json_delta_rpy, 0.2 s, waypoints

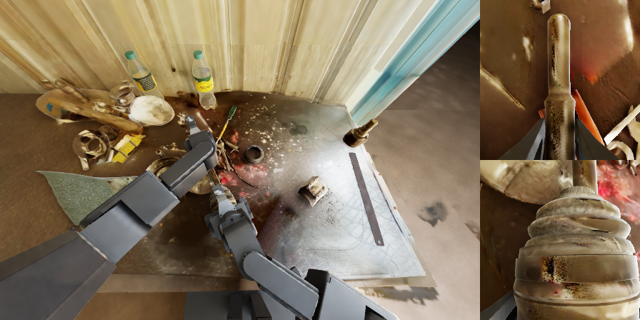R 340 74 34, 50 25 -83, 45 -89 0, 82. L 588 184 31, 46 22 -86, 43 -90 -1, 25. Base. Camera 218 30 572, 50 -1 -87, -1 -100 0

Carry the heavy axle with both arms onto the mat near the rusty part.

{"right": {"position": {"x": 2.0, "y": 0.0, "z": 14.0}, "rotation": {"roll": 0.4, "pitch": -0.6, "yaw": -0.1}, "grip": 0.41}, "left": {"position": {"x": 0.0, "y": 0.0, "z": 10.0}, "rotation": {"roll": 0.0, "pitch": 0.2, "yaw": 0.1}, "grip": 0.00}, "base": {"forward": -0.1, "left": 0.0, "turn_left": 0.0}}
